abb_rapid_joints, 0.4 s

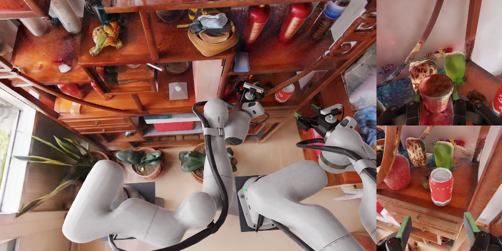R joints 20 -63 -103 -168 -5 168 -96, 338 -530 139, 83 30 -47, 34 -94 0, 83. L joints 65 -97 -107 -106 -23 198 -73, 499 -323 145, 89 -41 -18, -42 -91 0, 43. Camera -38 1 1122, 32 -1 -95, -6 -100 -1
T_ROB_R: MoveAbsJ [19.6,-63.1,-102.6,-168.0,-4.9,167.6,-96.2], vmax, fine, tool0;
T_ROB_R: g_MoveTo 82.9;
T_ROB_L: MoveAbsJ [64.5,-97.1,-107.1,-106.0,-22.8,197.6,-73.1], vmax, fine, tool0;
T_ROB_L: g_MoveTo 43.1;

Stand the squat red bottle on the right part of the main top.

T_ROB_R: g_MoveTo 82.5;
T_ROB_L: MoveAbsJ [65.3,-96.0,-108.1,-105.7,-24.3,197.6,-70.7], vmax, fine, tool0;
T_ROB_L: g_MoveTo 3.7;
